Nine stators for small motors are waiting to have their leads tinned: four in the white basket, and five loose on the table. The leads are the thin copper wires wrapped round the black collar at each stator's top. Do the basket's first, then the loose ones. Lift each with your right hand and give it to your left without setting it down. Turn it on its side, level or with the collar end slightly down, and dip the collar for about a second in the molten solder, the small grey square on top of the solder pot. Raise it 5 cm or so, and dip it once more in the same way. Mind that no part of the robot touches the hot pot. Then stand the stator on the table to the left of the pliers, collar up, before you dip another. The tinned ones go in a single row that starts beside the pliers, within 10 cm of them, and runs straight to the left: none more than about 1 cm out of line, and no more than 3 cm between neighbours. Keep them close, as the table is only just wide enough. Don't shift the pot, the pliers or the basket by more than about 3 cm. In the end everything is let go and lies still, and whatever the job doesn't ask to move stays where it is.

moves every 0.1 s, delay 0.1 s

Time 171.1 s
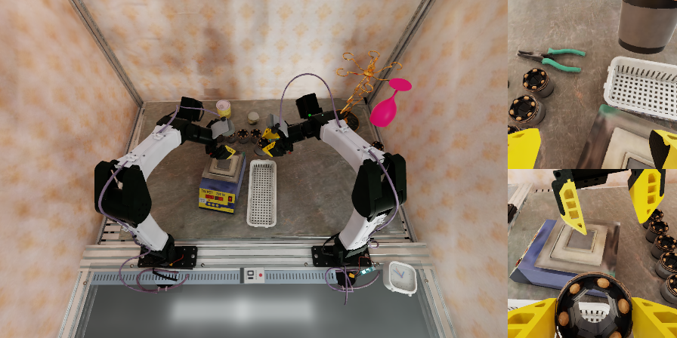C561 R509662363412548498500503600049 L483669370576562518517507402077

L534489480497506504500
L537497484495506503500
L539507488493506503500
L531513491492505503500
L528515492492504504500
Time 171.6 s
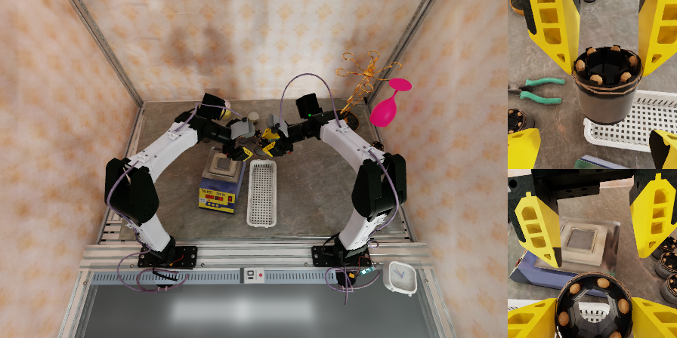C561 R509662363412548498500503600049 L500666365578562508506506400077

L528512494493504503500
L520507494495503503500
L511505493496501503500
L502502492497500503500
L500500494497500503500
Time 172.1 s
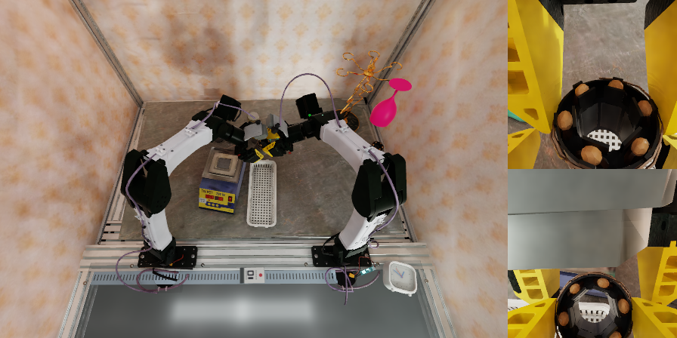C561 R509662363412548498500503600049 L508670365577563502501502400077

L499500494497499503500
L499501494497499503500
L498502493497499503460
L498503493497500503460
L499502494498500503460
